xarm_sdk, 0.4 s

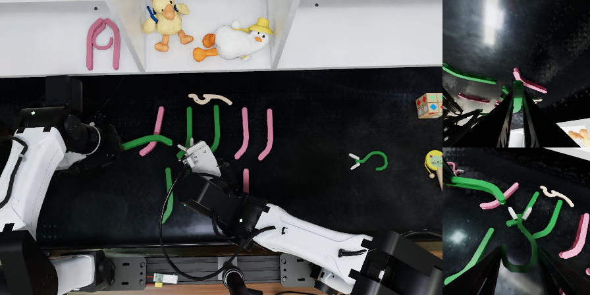R 221 25 84, 61 33 -72, 48 -88 1, 46. L 272 205 88, 9 -32 -94, 94 33 -2, 11. Camera 67 -9 891, 24 -2 -97, -2 -100 1
right.set_servo_cartesian([221.3, 25.5, 83.8, 179.4, -43.9, 29.1])
right.set_gripper_position(427)
left.set_servo_cartesian([272.1, 205.3, 87.7, -178.9, 19.3, 109.9])
left.set_gripper_position(103)

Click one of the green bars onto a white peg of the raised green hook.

right.set_servo_cartesian([221.2, 25.5, 83.9, 179.4, -43.9, 29.1])
right.set_gripper_position(6)
left.set_servo_cartesian([276.8, 197.6, 81.3, -178.4, 21.8, 107.1])
left.set_gripper_position(0)
